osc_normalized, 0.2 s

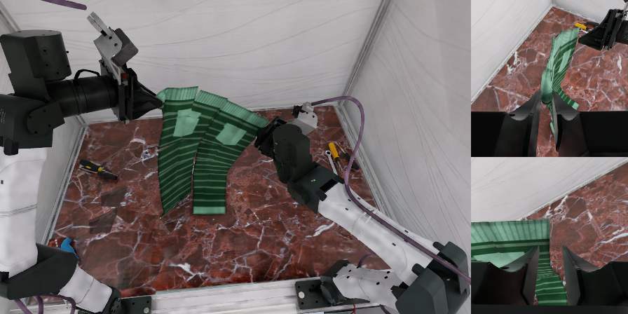R 373 -151 297, 97 1 -23, -11 -84 -53, 30. L 336 104 480, 53 -78 -32, -84 -54 -8, 12. Camera -89 -33 854, 57 -4 -82, -9 -100 -1

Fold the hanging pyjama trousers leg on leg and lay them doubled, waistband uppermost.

[0.004, 0.001, 0.001, 0.004, 0.002, 0.004, 0.34, 0.000, 0.000, 0.000, 0.000, 0.000, 0.000, 1.00]
